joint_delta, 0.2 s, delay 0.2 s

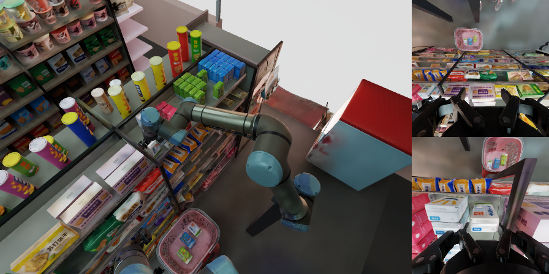R joints 103 -57 71 -122 -94 11, 738 -14 96, 30 1 -95, -3 100 0, 73. L joints 72 -126 111 -104 -81 -16, 382 358 314, 48 1 -88, -1 100 0, 88. Camera 159 252 1055, 33 -41 -85, -78 -62 0

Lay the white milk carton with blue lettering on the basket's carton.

R517443695186460498501
